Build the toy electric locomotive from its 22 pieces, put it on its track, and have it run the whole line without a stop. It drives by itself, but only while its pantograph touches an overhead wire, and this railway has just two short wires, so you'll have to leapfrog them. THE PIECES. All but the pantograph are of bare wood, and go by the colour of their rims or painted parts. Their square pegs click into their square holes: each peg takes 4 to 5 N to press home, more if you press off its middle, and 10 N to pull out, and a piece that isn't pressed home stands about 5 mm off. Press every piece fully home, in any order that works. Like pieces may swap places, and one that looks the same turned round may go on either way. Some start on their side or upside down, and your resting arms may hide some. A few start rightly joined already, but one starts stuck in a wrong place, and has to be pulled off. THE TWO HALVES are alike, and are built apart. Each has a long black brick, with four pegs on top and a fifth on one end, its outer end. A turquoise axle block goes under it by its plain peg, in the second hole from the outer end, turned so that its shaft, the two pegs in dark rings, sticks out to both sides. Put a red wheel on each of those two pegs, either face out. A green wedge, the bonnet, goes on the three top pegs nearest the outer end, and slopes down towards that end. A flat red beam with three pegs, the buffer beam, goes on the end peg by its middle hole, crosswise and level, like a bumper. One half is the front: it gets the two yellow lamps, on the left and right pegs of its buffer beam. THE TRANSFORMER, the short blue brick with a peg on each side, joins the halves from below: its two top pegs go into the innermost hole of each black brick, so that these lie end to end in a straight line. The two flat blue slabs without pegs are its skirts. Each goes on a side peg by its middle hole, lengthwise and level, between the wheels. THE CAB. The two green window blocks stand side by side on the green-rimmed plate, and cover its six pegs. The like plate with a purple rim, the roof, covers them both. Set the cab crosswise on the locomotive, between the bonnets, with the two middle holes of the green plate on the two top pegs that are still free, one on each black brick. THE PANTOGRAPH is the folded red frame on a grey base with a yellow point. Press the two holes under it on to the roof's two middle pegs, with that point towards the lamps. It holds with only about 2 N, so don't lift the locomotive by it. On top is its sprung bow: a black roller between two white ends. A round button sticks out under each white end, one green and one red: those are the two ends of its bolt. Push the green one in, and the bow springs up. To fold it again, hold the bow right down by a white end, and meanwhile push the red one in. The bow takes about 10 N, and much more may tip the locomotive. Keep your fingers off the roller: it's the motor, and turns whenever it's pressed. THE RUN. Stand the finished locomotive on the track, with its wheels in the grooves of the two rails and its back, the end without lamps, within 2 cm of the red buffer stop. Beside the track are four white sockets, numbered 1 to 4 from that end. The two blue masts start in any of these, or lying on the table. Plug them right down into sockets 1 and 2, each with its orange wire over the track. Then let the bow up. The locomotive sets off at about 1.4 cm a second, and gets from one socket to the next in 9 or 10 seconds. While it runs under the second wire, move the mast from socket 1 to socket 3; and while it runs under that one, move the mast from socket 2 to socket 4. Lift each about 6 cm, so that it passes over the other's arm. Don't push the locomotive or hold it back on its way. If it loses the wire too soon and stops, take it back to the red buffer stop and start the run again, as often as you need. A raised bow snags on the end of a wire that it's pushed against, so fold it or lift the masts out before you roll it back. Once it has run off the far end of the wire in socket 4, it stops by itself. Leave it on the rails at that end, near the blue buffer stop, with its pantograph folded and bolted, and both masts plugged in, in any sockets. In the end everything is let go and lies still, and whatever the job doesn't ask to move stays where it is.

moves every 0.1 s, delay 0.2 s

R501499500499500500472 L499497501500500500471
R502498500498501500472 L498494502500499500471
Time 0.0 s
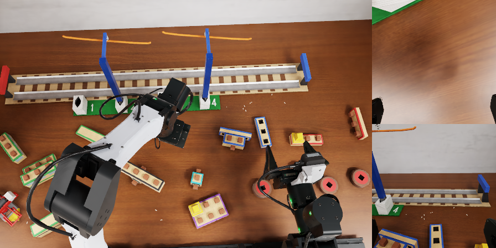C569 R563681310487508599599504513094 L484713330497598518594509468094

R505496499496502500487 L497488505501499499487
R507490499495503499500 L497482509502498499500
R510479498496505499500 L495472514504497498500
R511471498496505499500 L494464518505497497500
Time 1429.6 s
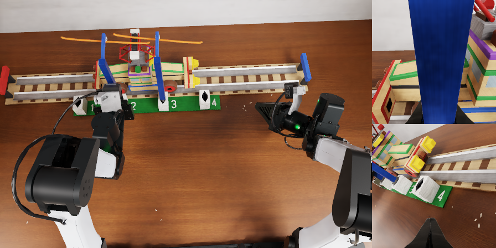C569 R550699346425531558562562547000 L450699360497514599600499503016

L498504496
L498504496
L498504496
L499504496
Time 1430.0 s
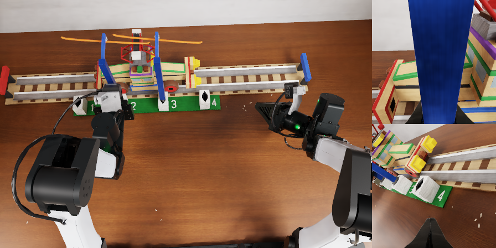C569 R550699346425531558562562547000 L450699360497514599600499503016

L499504495
L499504496
L498504496
L498504496
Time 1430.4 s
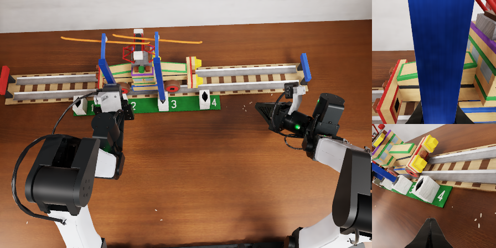C569 R550699346425531558562562547000 L450699360497514599600499503016

L498504496
L498504496
L499500501500500501490
L500496506501501500490
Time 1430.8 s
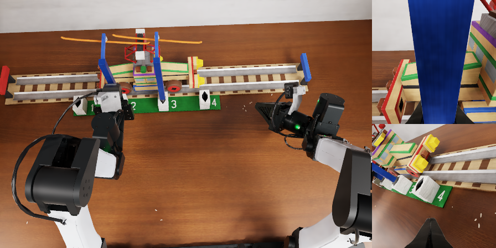C569 R550699346425531558562562547000 L450699360497514599600499503016

L500496506
L501496506
L501496506
L501496506
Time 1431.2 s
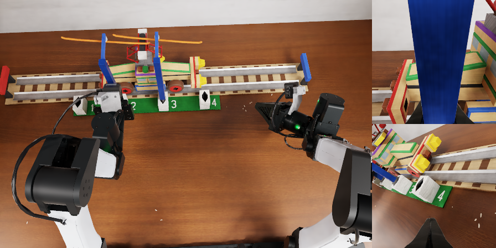C569 R550699346425531558562562547000 L450699360497514599600499503016

L501496506
L500496506
L500496505
L501496505
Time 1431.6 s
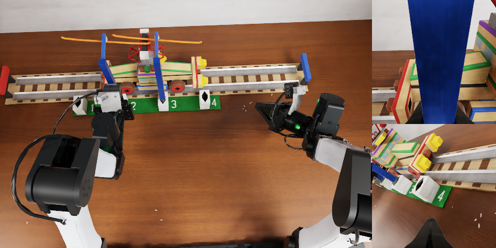C569 R550699346425531558562562547000 L450699360497514599600499503016

L500496505
L500496505
L500496505
L500496505
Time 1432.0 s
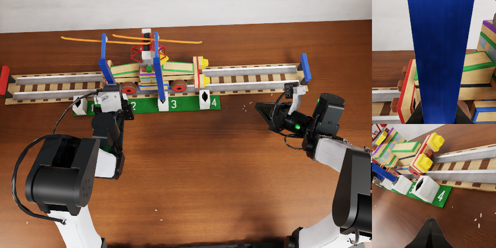C569 R550699346425531558562562547000 L450699361497514599600499503016

L500496505
L501496505
L501496505
L500496504
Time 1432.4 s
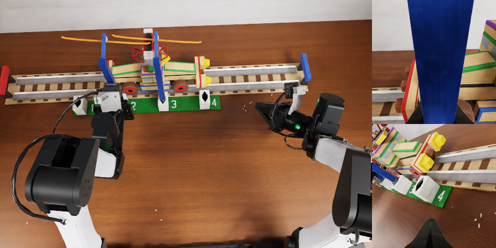C569 R550699346425531558562562547000 L450699361498514599600500502016

L500496504
L500496504
L500496504
L500496504
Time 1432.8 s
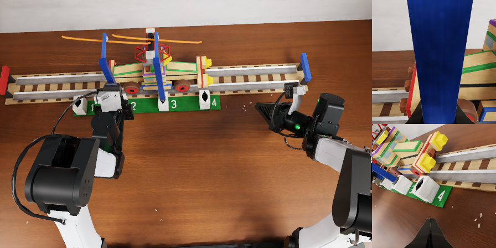C569 R550699346425531558562562547000 L450699361498515599600500502016

L500496504
L500496504
L500496504
L500496504
